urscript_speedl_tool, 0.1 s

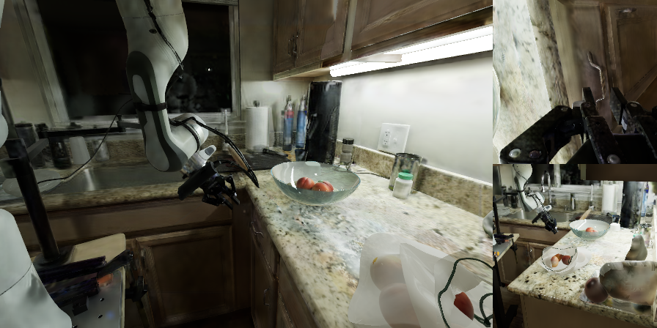R -48 338 602, 64 76 7, -77 64 2, 24. Camera 350, 0 31 95, 100 1 0

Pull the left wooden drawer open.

speedl(in_tool([-0.020, 0.078, 0.126, 0.19, -0.17, -0.38]), a=5)
rq_move(183)
